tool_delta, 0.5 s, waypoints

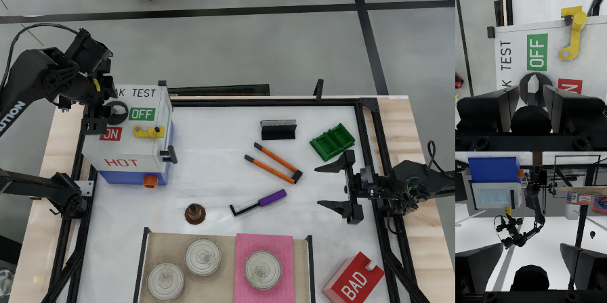R 224 828 304, -100 -2 3, -3 -2 -100, 80. L -286 742 490, 24 92 31, -2 33 -94, 29. Camera 1034, -1 90 43, 100 1 0

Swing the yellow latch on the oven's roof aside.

R500500500 L506501494502501500499
